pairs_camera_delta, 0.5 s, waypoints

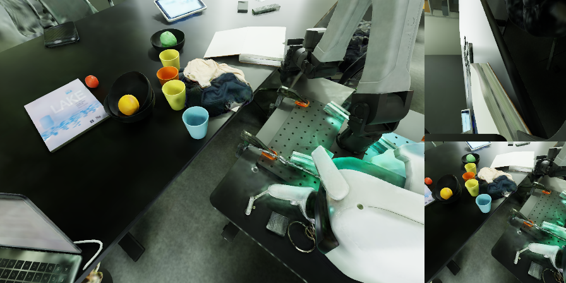R 294 -372 710, 9 -62 78, 7 78 62, 60. Camera 464, -4 -53 -85

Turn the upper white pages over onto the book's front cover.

position x=-18 y=-58 z=-67 rotation rx=+5.3 ry=+3.9 rz=-5.7 grip=-8
